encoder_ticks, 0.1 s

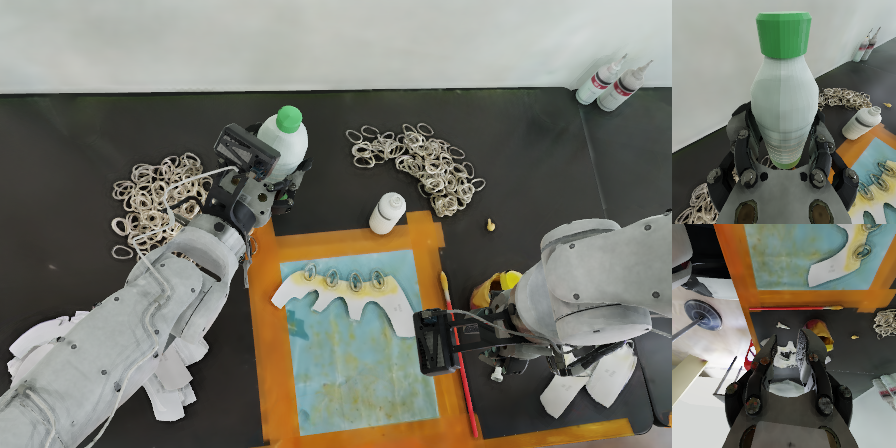R joints 49 -79 -59 -125 13 -9 32, 256 -113 153, -7 4 -100, 100 5 -7, 27. L joints 62 -46 -35 -91 46 9 12, 519 140 149, 85 -51 -14, -52 -85 -5, 65. Camera 149 193 885, 33 -16 -93, -4 -99 15
2608,1148,1376,630,2193,1942,2417,27,2751,1520,1651,1012,2573,2146,2185,65

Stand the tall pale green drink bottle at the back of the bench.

2574,1152,1367,610,2079,1934,2409,25,2729,1501,1640,1058,2561,2133,2186,40
